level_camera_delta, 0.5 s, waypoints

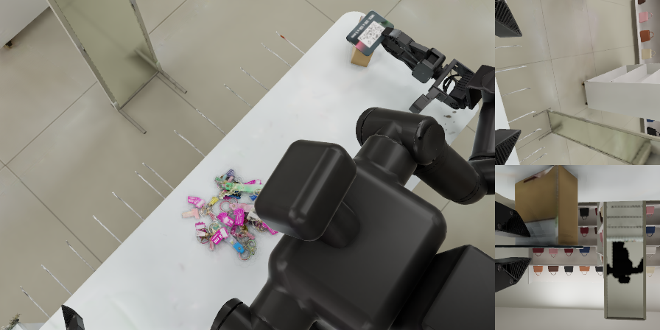R 367 1216 708, -76 -1 65, 0 -100 0, 25. L -415 1081 -7, -42 61 67, 84 -1 54, 103. Camera 1316, 0 96 28, 100 0 0

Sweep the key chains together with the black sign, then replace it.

R526496477500500500505
